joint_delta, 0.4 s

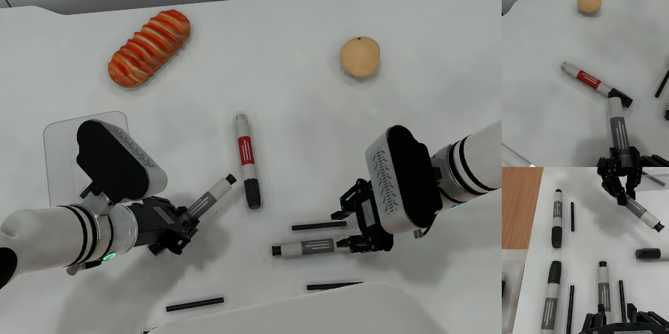R joints 34 77 42 88 -91 51 -60, 276 -119 71, -1 49 -87, 100 3 1, 32. L joints -18 -98 124 98 -49 -55 11, 315 84 59, 27 -45 -85, -79 -61 7, 18. Camera 97 22 774, 36 -4 -93, -11 -99 0

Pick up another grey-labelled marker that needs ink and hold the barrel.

R447469517500534493447501 L493380485511676439307482
